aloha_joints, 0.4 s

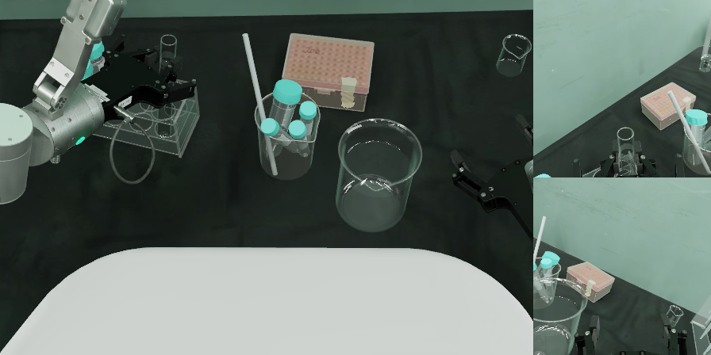R joints -9 49 -18 -104 24 -5 -6, 505 -233 148, 93 35 -9, 36 -87 33, 71. L joints -33 33 38 -82 -31 18 -14, 621 128 153, 78 -53 -33, -58 -81 -7, 18. Camera -16 1 839, 57 1 -82, 1 -100 0
[-0.577, 0.570, 0.661, -1.427, -0.533, 0.321, -0.240, 0.25, -0.152, 0.861, -0.311, -1.821, 0.415, -0.090, -0.111, 1.00]

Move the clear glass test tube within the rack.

[-0.576, 0.569, 0.662, -1.422, -0.532, 0.315, -0.241, 0.11, -0.152, 0.861, -0.311, -1.821, 0.415, -0.090, -0.111, 1.00]
